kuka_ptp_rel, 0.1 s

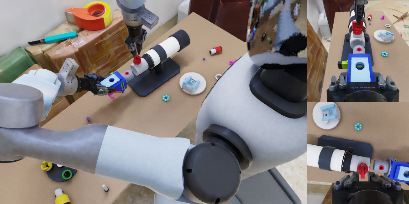R joints -126 -66 89 89 4 35 -63, 498 -77 668, 5 -2 -100, -8 100 -3, 22. L joints 134 57 -64 -77 -78 -17 48, 508 68 601, -7 -73 -68, -100 9 0, 60. Camera -15 357 1415, 36 -37 -86, -72 -70 0

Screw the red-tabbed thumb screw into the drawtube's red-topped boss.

R: PTP_REL {A1 -0.10, A2 0.01, A3 -0.03, A4 -0.05, A5 -0.10, A6 0.01, A7 0.06}
R: GRIP(21.5)
L: GRIP(18.6)
